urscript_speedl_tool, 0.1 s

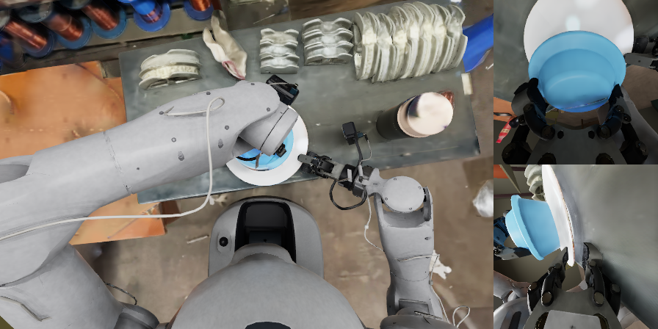R 99 696 22, -82 45 36, 41 90 -17, 26. L -13 618 70, 0 100 -1, 83 0 -56, 116. Camera 836, -8 100 1, 100 8 0

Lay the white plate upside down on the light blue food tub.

speedl(in_tool([0.000, -0.005, 0.011, 0.00, 0.00, 0.00]), a=5) # right
rq_move(199) # right
speedl(in_tool([-0.026, -0.027, -0.030, 0.02, -0.04, -0.16]), a=5) # left
rq_move(96) # left
